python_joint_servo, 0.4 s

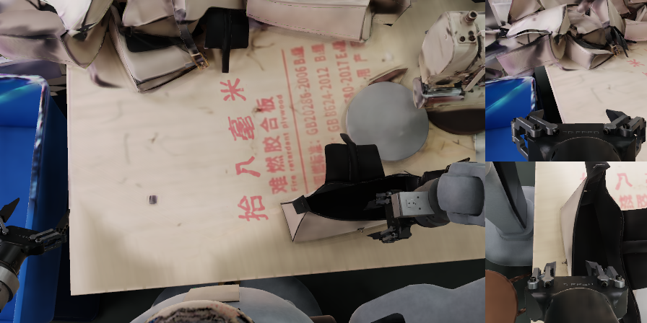R joints -96 -39 4 127 39 4 -18, 211 -307 104, 1 34 -94, 100 0 1, 51. L joints 129 -71 -73 -136 -27 30 32, 295 331 162, 76 -24 -60, -30 -95 1, 102. Camera 83 -38 1264, 23 -2 -97, -9 -100 0
right.servo_j([-1.676, -0.673, 0.067, 2.215, 0.687, 0.073, -0.310])
right.gripper.move(0.051)
left.servo_j([2.259, -1.232, -1.272, -2.370, -0.468, 0.530, 0.555])
left.gripper.move(0.102)

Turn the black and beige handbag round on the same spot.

right.servo_j([-1.714, -0.715, 0.159, 2.286, 0.729, -0.113, -0.281])
